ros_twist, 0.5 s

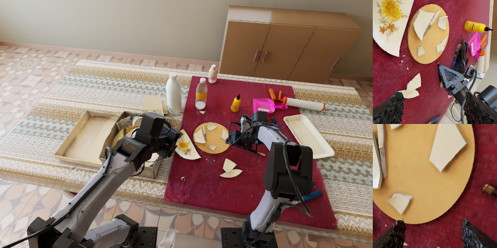R 402 -211 67, 35 43 -84, 0 -89 -46, 52. L 302 51 239, 58 -48 -66, 52 -40 75, 56. Camera -90 16 820, 63 0 -78, 1 -100 1

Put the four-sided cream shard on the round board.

right_twist: {linear: {x: -0.067, y: 0.015, z: -0.020}, angular: {x: -0.35, y: 0.08, z: 0.46}}
right_gripper: {position: 0.068}
left_twist: {linear: {x: -0.001, y: 0.015, z: 0.026}, angular: {x: -0.01, y: -0.03, z: 0.02}}
left_gripper: {position: 0.057}
